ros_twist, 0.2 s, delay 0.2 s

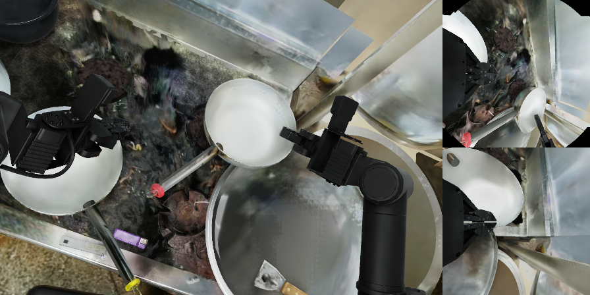R 605 -286 115, 56 20 -80, 5 -98 -21, 4. L 479 111 138, 58 -41 -70, -49 -87 10, 0. Camera 150 48 896, 41 -19 -89, 19 -94 29

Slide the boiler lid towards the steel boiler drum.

right_twist: {linear: {x: 0.030, y: 0.085, z: -0.078}, angular: {x: 0.00, y: 0.00, z: 0.00}}
right_gripper: {position: 0.000}
left_twist: {linear: {x: -0.050, y: 0.223, z: 0.082}, angular: {x: 0.04, y: -0.15, z: -0.11}}
left_gripper: {position: 0.000}
